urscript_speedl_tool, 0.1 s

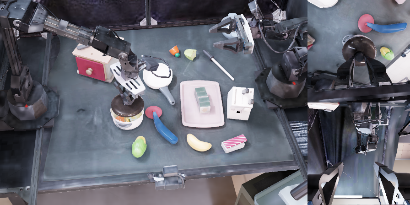R 189 804 950, -99 0 -10, 10 0 -99, 58. L -95 988 851, 1 100 1, 57 0 -82, 25. Camera 1093, 0 76 65, 100 1 0

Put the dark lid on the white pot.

speedl(in_tool([0.000, 0.000, 0.000, 0.00, 0.00, 0.00]), a=5) # right
rq_move(3) # right
speedl(in_tool([0.005, -0.005, 0.012, 0.00, 0.00, 0.00]), a=5) # left
rq_move(219) # left
